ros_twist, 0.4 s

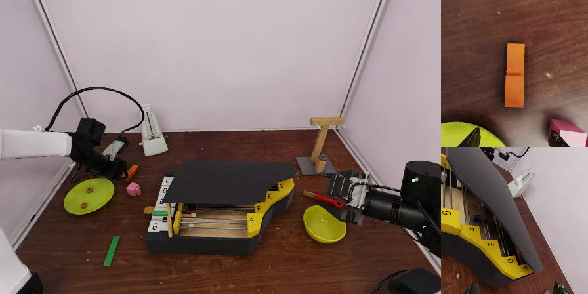R 195 -243 217, 62 74 -27, 68 -34 65, 63. L 417 343 59, 44 -14 -89, -29 -96 1, 61. Camera -163 -8 630, 78 -1 -62, -2 -100 -1

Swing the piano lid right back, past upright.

right_twist: {linear: {x: -0.015, y: 0.058, z: -0.023}, angular: {x: -0.07, y: -0.48, z: 0.46}}
right_gripper: {position: 0.062}
left_twist: {linear: {x: 0.000, y: -0.001, z: 0.001}, angular: {x: 0.00, y: 0.01, z: 0.00}}
left_gripper: {position: 0.060}
